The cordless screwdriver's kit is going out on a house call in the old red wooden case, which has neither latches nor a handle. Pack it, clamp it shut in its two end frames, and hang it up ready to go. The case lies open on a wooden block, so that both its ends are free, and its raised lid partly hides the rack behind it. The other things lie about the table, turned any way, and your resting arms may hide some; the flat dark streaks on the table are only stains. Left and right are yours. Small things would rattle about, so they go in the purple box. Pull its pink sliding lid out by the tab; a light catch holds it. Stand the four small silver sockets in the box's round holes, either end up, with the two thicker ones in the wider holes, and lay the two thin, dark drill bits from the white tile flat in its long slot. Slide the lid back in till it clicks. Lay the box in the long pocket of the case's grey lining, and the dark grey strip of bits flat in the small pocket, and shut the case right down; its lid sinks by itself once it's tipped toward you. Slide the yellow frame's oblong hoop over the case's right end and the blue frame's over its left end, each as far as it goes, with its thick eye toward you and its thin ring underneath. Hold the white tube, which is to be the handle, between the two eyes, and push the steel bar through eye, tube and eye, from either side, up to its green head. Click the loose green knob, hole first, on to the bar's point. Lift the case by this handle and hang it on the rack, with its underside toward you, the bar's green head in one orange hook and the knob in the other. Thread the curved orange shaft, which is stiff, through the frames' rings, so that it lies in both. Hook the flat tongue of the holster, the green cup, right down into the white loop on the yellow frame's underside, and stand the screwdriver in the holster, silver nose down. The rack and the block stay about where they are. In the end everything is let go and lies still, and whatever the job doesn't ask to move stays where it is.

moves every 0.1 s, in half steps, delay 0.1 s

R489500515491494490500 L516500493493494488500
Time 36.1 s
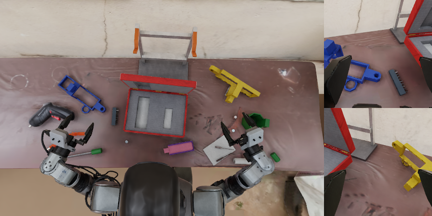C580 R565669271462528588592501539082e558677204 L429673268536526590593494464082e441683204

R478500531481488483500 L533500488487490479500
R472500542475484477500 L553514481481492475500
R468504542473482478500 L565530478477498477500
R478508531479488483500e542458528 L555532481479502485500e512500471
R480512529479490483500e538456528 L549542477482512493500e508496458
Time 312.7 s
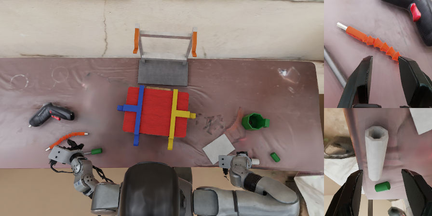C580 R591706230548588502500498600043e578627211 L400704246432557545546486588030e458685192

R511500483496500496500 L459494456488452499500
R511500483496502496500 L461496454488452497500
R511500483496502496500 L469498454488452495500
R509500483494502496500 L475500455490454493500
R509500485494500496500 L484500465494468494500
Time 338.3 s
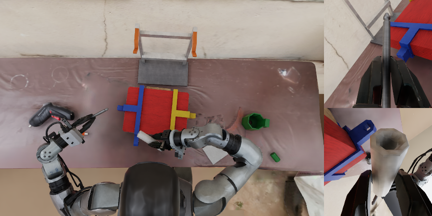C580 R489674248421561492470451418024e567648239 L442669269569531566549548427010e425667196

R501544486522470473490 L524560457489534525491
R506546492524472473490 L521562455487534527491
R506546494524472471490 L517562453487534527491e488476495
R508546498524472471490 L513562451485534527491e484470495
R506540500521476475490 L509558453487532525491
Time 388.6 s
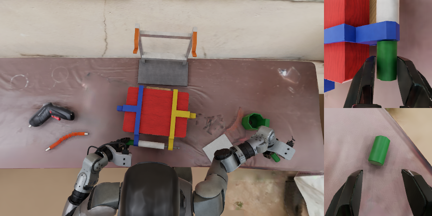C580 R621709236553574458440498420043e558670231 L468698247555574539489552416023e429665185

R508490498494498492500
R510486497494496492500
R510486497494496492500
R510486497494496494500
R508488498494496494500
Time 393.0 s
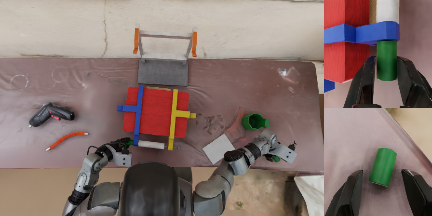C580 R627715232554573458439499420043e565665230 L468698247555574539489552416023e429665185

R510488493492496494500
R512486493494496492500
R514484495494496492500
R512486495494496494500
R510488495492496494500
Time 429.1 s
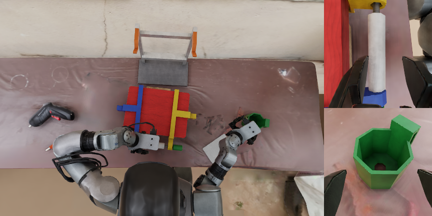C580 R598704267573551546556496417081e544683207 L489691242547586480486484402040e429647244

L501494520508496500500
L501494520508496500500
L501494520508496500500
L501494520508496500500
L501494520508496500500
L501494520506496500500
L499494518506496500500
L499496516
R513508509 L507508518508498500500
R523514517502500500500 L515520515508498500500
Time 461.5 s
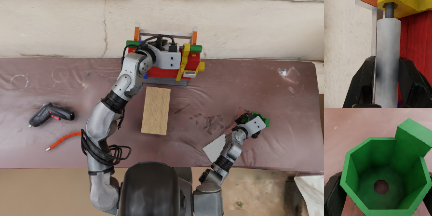C580 R606709272573550547556497417071e548682212 L504645326549560563496574433024e460628258

L502516498
L500520498
L500524498
L500526498494500502490
L498530496494500502490
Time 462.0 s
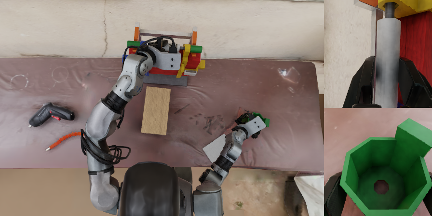C580 R606709272573550547556497417071e548682212 L505646326549559564496575434024e459629258

L500528496492500502490
L498528496492500502490
L496528496490498503490
L498528494490498503490
L498528494490498503490
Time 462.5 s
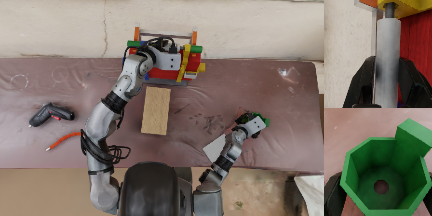C580 R606709272573550547556497417071e548682212 L505646326550558564496576435024e459629258

L498528494490498503490
L498528496490498503490
L498528496490498503490
L498528494490500503490
L498528494490500503490
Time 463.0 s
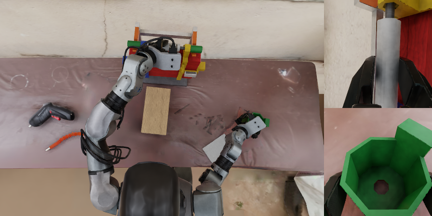C580 R606709272573550547556497417071e548682212 L505646326550558565496576435024e459629258

L498528494490500503490
L498530492490500503490
L496532492490500503490
L495536490490498503490
L493538490490498503490
L493538490488498503490
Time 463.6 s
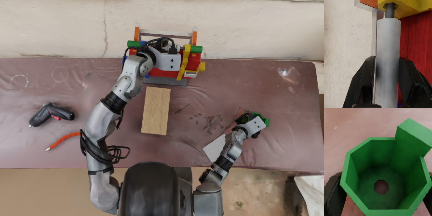C580 R606709272573550547556497417071e548682212 L505646326550557565496577436024e458630258

L495538490486498503490
L493538490486498503490
L493538490486498503490
L495536490486500503490
L494536492484500503490
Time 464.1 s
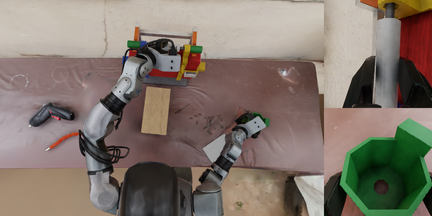C580 R606709272573550547556497417071e548682212 L505646326550556566497578437024e457630258

L494538492484500503490
L495538490484500503490
L495536490484498505490
L495536490484498505490
R498478500504500502490 L497538490486500505532
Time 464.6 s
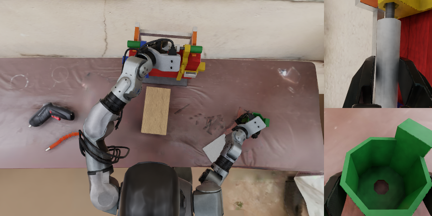C580 R606709272573550547556497417071e549682212 L505646326550556566496578437024e457630258

R496458502506500502490 L497538490486500503532
R480444505506490502490 L497540488484500505526
R466446508506478500490 L497554486478500507508
R449454513506464498490 L492548464476500505500
R437464518504456498490 L485540445474500505500
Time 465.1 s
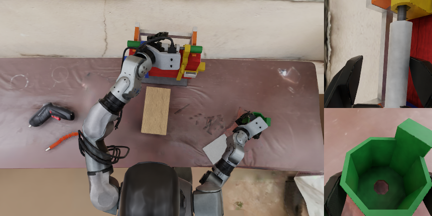C580 R603702272569550553562499421071e549682210 L505642327550552569499580440054e456629258

R429468522504454500490 L476534425472500506500
R427470520504454500490 L483538415468502508500
R433474518504458500490 L467554416463496514500
R439478515502460500490 L455566418457492522500
R451480515502468500490 L446574429455490525500
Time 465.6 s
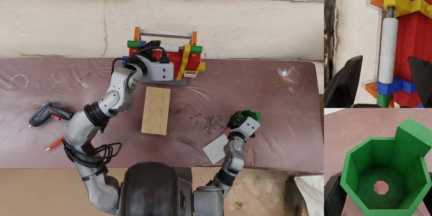C580 R589696275549549572583499445071e552680202 L498636315548555569500578438055e446625254

R455482511502470500490 L442588431455490527500
R455482511502470500490 L434598436455488527500
R454482509502470498490 L430600434455486527500
R468488508502480500490 L453590447459492520500
R468488506502480500490 L449596449459492520500
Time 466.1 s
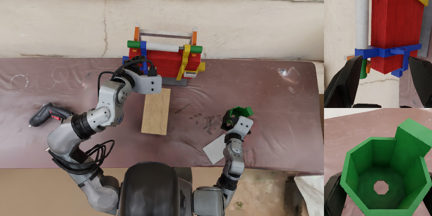C580 R580693277531548582594498465071e555678199 L486640304534568565496570429055e439622249

R466486506502478500490 L443604449459492522500
R458482506502472500490 L431612444457490524500e469528488
R468488506502480502490 L451602453461492520500e482526495
R468488506502480500490 L451596455463492518496
R466488506502478500490 L445598451463492520500
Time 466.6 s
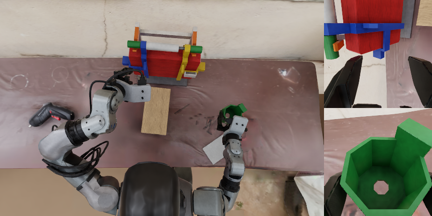C580 R572691279518548586598499481071e558676198 L476648298524577560492563423054e433623245

R460484506502472500490 L431612444459492524500
R472486506502480500490 L447600451463494520500
R470484506502480500490 L449598447463494520494
R466484506502478500490 L443602441461492520494
R458482506502472500490 L430608434459490524500
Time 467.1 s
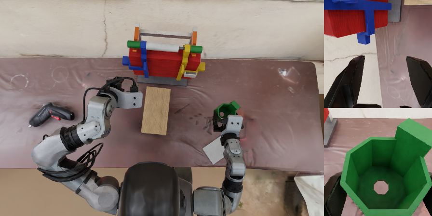C580 R565689280503548588600498498071e560674198 L466657294513582556489558419048e428625241

R470488506502480502490 L447594443461492518500
R470486506502480502490 L446592439461492520495
R466482508504478502490 L440594431459490522495
R460478508504474500490 L427600420455486525500
R472482508504482500490 L446588431459488518500
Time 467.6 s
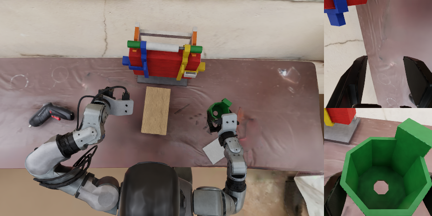C580 R557687281487549586599498516071e564672199 L455666287500586551485550415043e424626235

R472482508504480500490 L446586427459488518495
R468484508502478502490 L441590421457486520495
R461480510502474502490 L431596412453484525500
R472486508502482502490 L448582423459486518500
R474488505502482500490 L447582421459486518500
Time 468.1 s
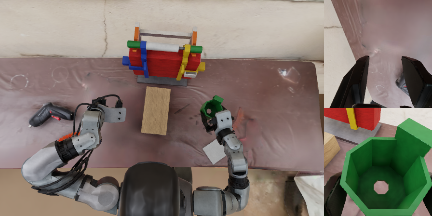C580 R549684282472548583594497533071e567670202 L444674280486590542484540410038e422628231

R470486506502478500490 L443588417457484518500
R465480510504474500490 L433596408453480523500
R476484507502482502490 L449580419459484516500
R474486507502482502490 L451580419459484516500
R470484508502478502490 L445586415457482518500
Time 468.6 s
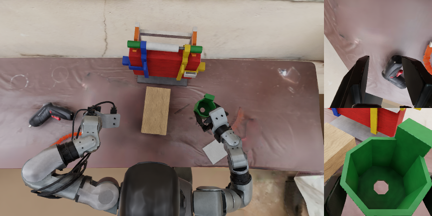C580 R542682283459549577587497549071e569668206 L435683274473591532486530406038e421630229

R465480510502474502490 L439594407455480521500
R476484507502484502490 L451576417461482516500e496528504
R482486507502488502490 L455568418463482514500e496528502
R484488507502488502490 L462560428467484514500
R484486509502488502490 L464558430467484512500
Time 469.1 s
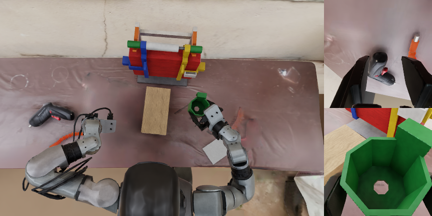C580 R535680283448549570579497561071e570666210 L427694267462590521489518402038e420634230

R488486509502490502490 L466556428467484512500
R492486508504494500490 L468552424467484510500
R498488506 L472548425466486508500
R502490506 L474546425468486508500
R504488508 L478544427468486508500
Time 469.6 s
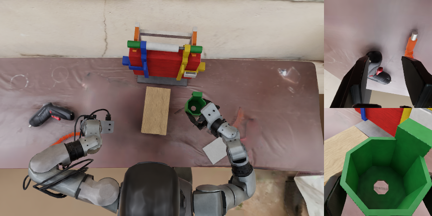C580 R532680284443550566575498567071e571665213 L423698265457589517491515402038e420636231

R506490508 L480544425466486506500
R506490508 L478542425466486506500
R506488508 L478542423466486506500
R506490508 L482540425466486506500
R506490508 L484536427468486504500
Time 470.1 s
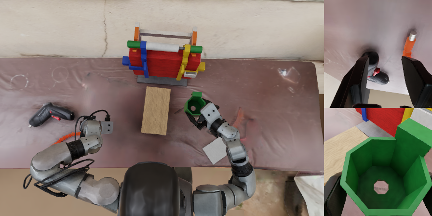C580 R532680284443549565574498567071e571665213 L421701264455588515492513401038e421637232

R508490508 L484532429470486504500
R506490508 L484530427470486504500
R506490508 L486530429470488504500
R506490508 L486530429470488504500
R506490508 L486530429470488504500
R506490508 L486530429470488504500
R506490508 L486530429470486504500
R506490508 L486530429470486504500
R506490506 L486530431470488504500
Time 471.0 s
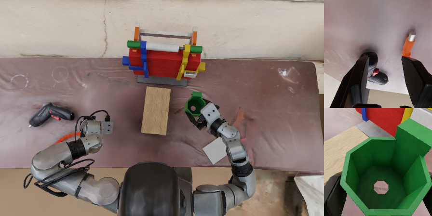C580 R532680284443549565574498567071e571665213 L421701264454588514493512401038e421637232

R506490506 L486530431470488504500
R504492506 L486530431470488504500
R504492504 L488530431470488504500
R504492504 L488530431470488502500
R504492504 L488530429470488504500
R504494504 L488530429470488504500
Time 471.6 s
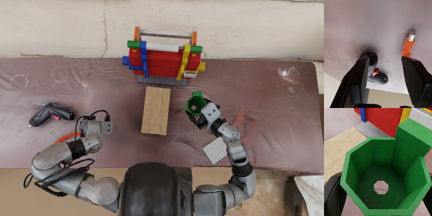C580 R532679284443549566575497567071e571665213 L421701264454588514493512401038e421637232

R504494504 L488530431470488504500
R502496504 L486530431470488504500
R502496504 L486530431470488502500
R502496504 L488530431470488502500
R502496502 L488530431470488502500
R502496502 L488530431470488504500
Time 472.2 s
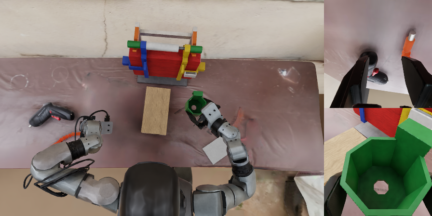C580 R532679284443549566575497566071e571665213 L421701264454588514493512401038e421637232

R502496502 L488530431470488504500
R502496502 L488530431470488504500
R502496502 L488530429470488504500
R502496502 L488530429470488504500
R502496502 L491520448478490501500
L493520452480492501500
L493518454480492501500
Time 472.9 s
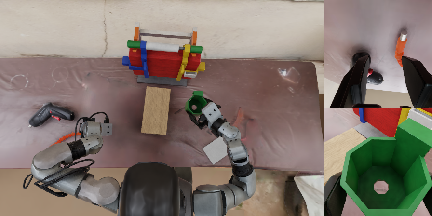C580 R533679284443548567575497566071e571665213 L420703261453588510495508400038e421638232

L493518454480492501500
L494518456480492501500
L494518456482494501500
L494518456482494501500
L494518456482494501500
L494518456480492501500
L494518456480492501500
L494518456480492501500
R493492518 L494518456482494501500
R486482537 L494518456482494501500
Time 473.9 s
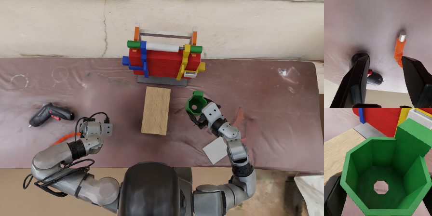C580 R532678285443548567575496566071e571664214 L420703261453588509494508400038e421638232

R481484549 L494516456482492501500
R483494549492502500490 L494518456482492501500
R490502531492502500490 L494518456482492501500
R491504527492502498490 L494518456482492501500
R489502527494502498490 L494516456482492501500
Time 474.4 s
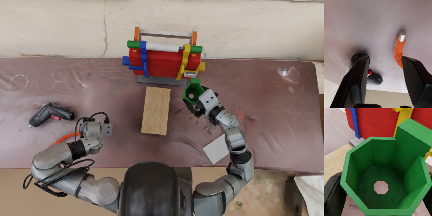C580 R529673295443547567575496567071e569663225 L420703261453588509495508400038e421638232

R488494533 L494516456480492501500
R494506528 L496512466484494501500
R497508526 L496512470486496501500
R499508522 L497510474488496501500
R499504514 L497510474488496501500
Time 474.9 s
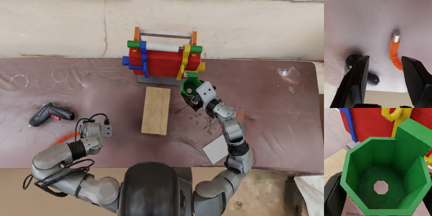C580 R527672300443548566575497566071e567661231 L420704259453588506496505400038e421638232

R499504514 L496510472488496503500
R499504516 L497510474490496501500
R499504518 L497510474490496503500
R499506518 L495508474490496501500
R499504512 L497510474490496501500
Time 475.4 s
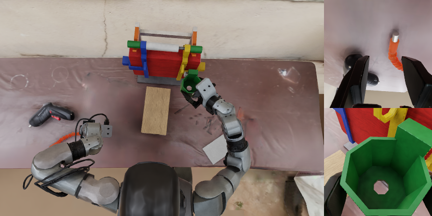C580 R527673303443549566575498566071e566661233 L420704258453588505496504400038e421638232

R498500508 L497510474488496501500
R498498504 L499510476488498501500
R498498504 L497510474488496501500
L497510476490496501500
R498498504 L497508476490496501500
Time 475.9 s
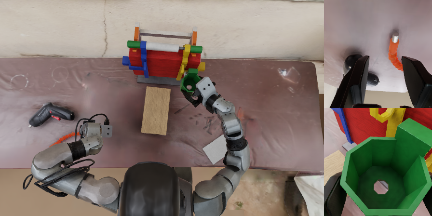C580 R527674304443549566575498566071e566661233 L420704258453588506496504400038e421638232

R498498502 L497508474490496501500
R498498502 L497510474490496501500
R498496502 L497510474490496501500
R498496502 L497510476488496501500
R498496502 L497510474488496501500
R498498502 L497510474488496501500
R498498502 L497508474490496501500
R498498502 L497508474490496501500
R498498502 L495508474490496503500
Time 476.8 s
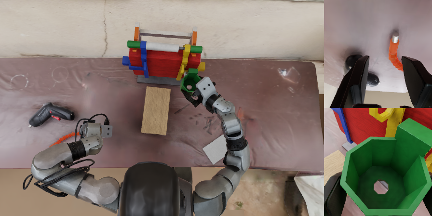C580 R527674304443549566575498566071e566661233 L420704258453588506496504400038e421638232

R498498502 L497510474488496501500
R498498502 L495510476488496503500
L497510476490496501500
L497510476490496501500
L495508476490496501500
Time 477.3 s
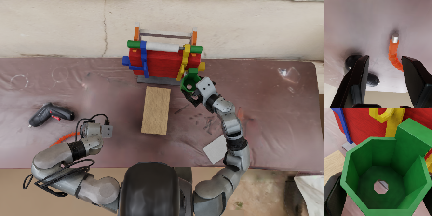C580 R527674304443549566575497566071e566661233 L420704258453588506496504400038e421638232

L495508474488494501500
L497508474488496501500
L497508474490496501500
L497508476490496501500
L495508476490496503500
